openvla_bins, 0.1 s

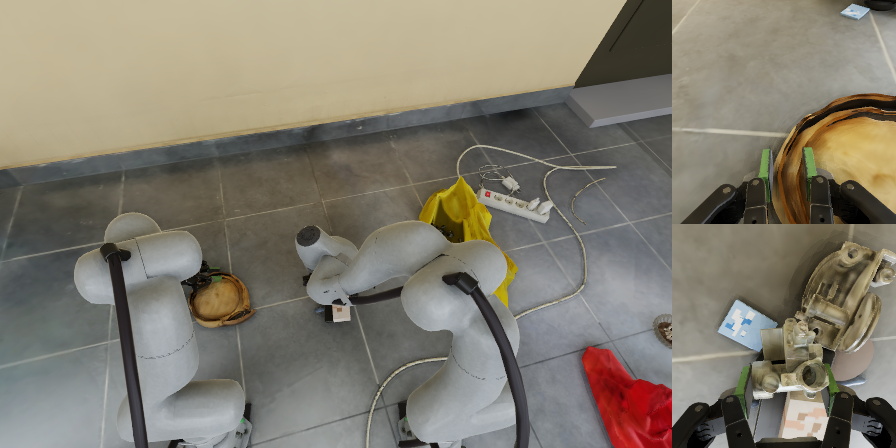R -26 210 1275, 14 52 84, 95 -30 3, 62. L -422 177 1311, 76 8 64, 35 78 -52, 30. Camera 1224, 3 -57 -82

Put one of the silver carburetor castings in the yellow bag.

128 122 119 128 128 128 66 127 120 117 123 118 135 1
